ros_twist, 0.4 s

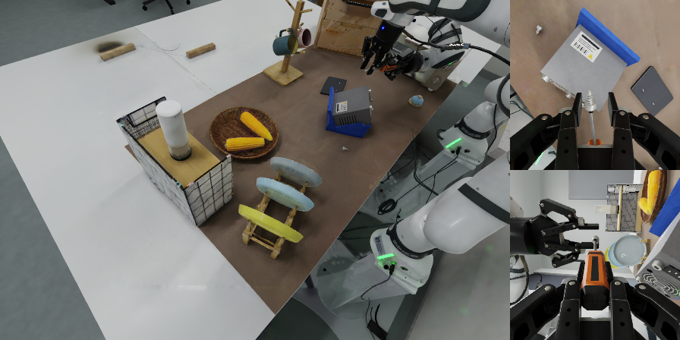R 435 -55 238, 30 95 11, 3 11 -99, 25. L 479 57 255, 3 7 -100, 93 -37 0, 36. Camera 254 958 743, 34 -44 -83, -72 -69 8

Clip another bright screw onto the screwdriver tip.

right_twist: {linear: {x: -0.019, y: -0.054, z: -0.006}, angular: {x: -0.02, y: -0.07, z: -0.01}}
right_gripper: {position: 0.000}
left_twist: {linear: {x: 0.000, y: 0.001, z: 0.073}, angular: {x: 0.00, y: 0.00, z: 0.00}}
left_gripper: {position: 0.036}
